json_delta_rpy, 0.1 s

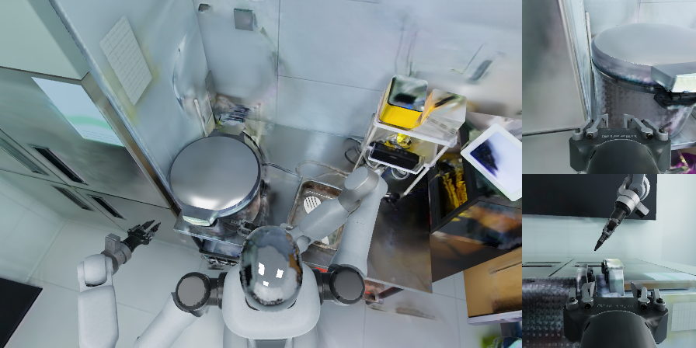R 279 167 300, 25 96 14, -4 -13 99, 62. L 300 450 285, 76 -33 -55, -40 -92 0, 28. Camera -149 11 1374, 52 0 -85, -3 -100 -2

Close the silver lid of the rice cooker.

{"right": {"position": {"x": -0.2, "y": -1.7, "z": 0.0}, "grip": 0.62}}
